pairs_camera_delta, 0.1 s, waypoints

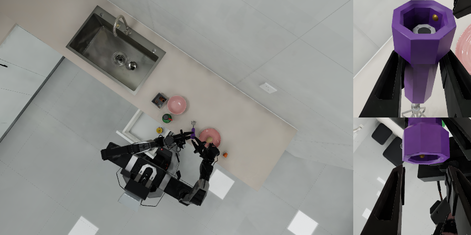R 122 154 1295, -53 -69 50, -38 72 58, 29. L 116 122 1335, 97 -25 -5, 24 79 56, 25. Camera 1478, 0 -6 -100

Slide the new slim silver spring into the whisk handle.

R: position x=+4 y=+7 z=-6 rotation rx=+0.4 ry=+0.4 rz=+0.0 grip=+1 | L: position x=+0 y=+0 z=-1 rotation rx=+0.7 ry=-0.2 rz=-0.5 grip=-25
